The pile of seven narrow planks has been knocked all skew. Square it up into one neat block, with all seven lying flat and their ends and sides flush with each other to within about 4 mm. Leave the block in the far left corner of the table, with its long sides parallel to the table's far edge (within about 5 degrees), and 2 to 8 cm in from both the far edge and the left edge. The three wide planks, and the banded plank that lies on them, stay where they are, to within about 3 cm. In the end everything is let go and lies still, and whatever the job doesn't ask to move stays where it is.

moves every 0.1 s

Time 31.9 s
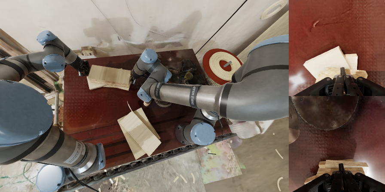C570 R490675343470595503487499401000 L416675352530595497511500599000

R499497496 L506501503499503499500
R499497496500503501500 L506501503499503499500
R499497496 L506501502499503499500
R499497496 L505501502500503499500
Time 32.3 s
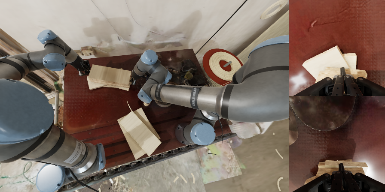C570 R490675342470595504485499401000 L417675352530595496513500599000

R499497496500502501500 L505501502500503499500
R499497496 L505502502500503499500
R498497497 L505502502
R498497498 L505502501
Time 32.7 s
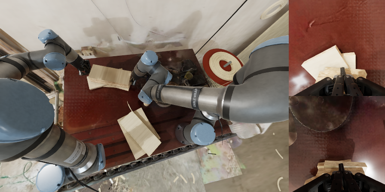C570 R490675341470595504484499401000 L417675353530595495516500599000

R498497499 L504502500
R498497499 L504501500
R498497499 L504501499
R498497499 L504501499
R498497499 L504501499
R498497500 L504501499
R498497500 L504501499
R497496500 L505501499
R497495500 L505499499
R497494500 L504498499
R497493498500502501500 L505498500499502500500
R497493497 L506498501
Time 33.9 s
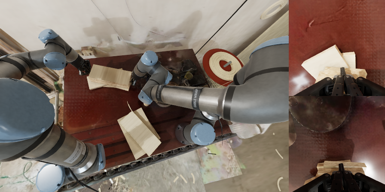C570 R490675341470595504483499401000 L417675353530595495516500599000

R497493496501503501500 L506498503500503500500
R498494496501503501500 L506499503500503499500
R498495496501503501500 L507500503500504499500
R498495496500503501500 L506500502499504499500
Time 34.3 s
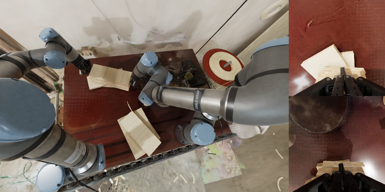C570 R490674340471595505480499402000 L418674354530595494519500598000

R497496496500503501500 L506500502499504499500
R497496496500503501500 L506501502499503499500
R497496496501503501500 L506501502499503499500
R497496497 L506501502
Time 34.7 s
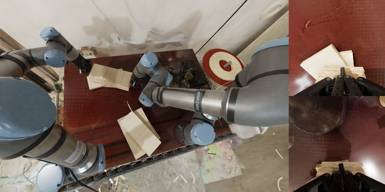C570 R491674339471596506478499403000 L418674354530595493521500598000

R497495497501502502500 L506501502500503499500
R497495497501502502500 L506501502500503499500
R497495497500502502500 L506501502500503499500
R497495497500503502500 L506501502500503499500
